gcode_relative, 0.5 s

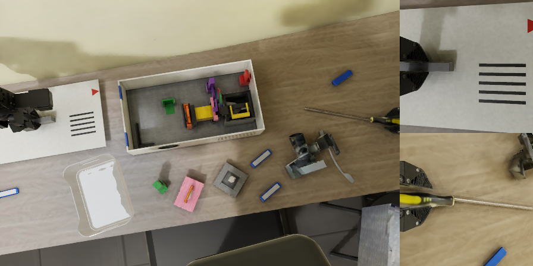R 314 -535 20, 10 42 -90, 97 -25 -1, 27. L 464 458 44, 0 -2 -100, -100 -1 0, 14. Camera 202 34 990, 16 -3 -99, -16 -99 0

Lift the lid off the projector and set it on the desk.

T1 G91 G1 X-0.7 Y0.4 Z0.2 A0.0 B0.0 C0.0 S0.0
T2 G91 G1 X-0.1 Y-0.1 Z-0.3 A0.0 B0.0 C0.0 S0.0
